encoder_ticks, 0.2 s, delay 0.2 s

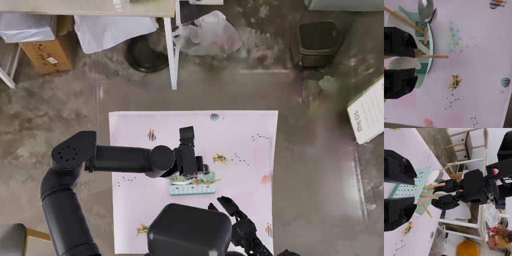R joints 53 -34 12 -143 -6 9 0, 267 -78 216, 77 54 -34, 57 -82 0, 23. L joints 88 152 67 -111 161 -6 60, 392 -13 184, 16 -14 -98, 10 -98 16, 20. Camera 0 -6 1359, 44 1 -90, 0 -100 -1
2649,1660,2187,417,1975,2150,2053,23,3045,3776,2813,783,3883,1977,2729,20

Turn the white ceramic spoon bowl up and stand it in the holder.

2649,1660,2187,417,1975,2150,2053,24,3072,3787,2814,801,3860,1974,2724,0
